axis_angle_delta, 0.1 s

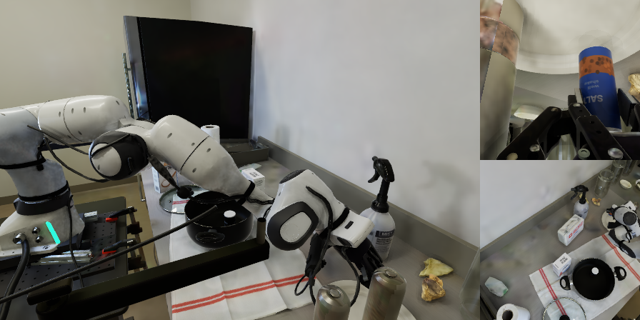R 740 -563 89, 48 -52 -70, 74 68 0, 38. Camera 258 -797 564, 38 85 -36, 91 -41 0

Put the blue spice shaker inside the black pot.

position: -0.7 0.9 3.3; rotation: 0.23 0.74 -0.64 0.4; gripper: 0.0
